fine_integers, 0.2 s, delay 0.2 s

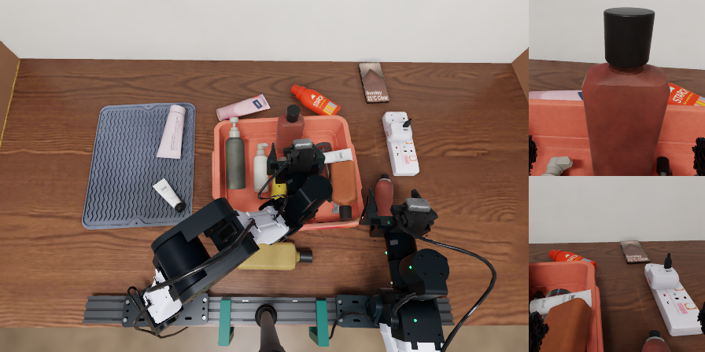R 243 -258 203, 99 -4 -10, -4 -100 5, 93. L 388 -50 139, 98 8 -16, 8 -100 1, 93. Camera 53 30 802, 36 -1 -93, 1 -100 2
24324,-25787,20256,22886,86,20586,9320,38834,-4981,13946,-23562,-1066,-20065,9320

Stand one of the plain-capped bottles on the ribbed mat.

24324,-25787,20263,22884,85,20589,9320,44355,-4864,12672,-23707,-844,-19994,9320
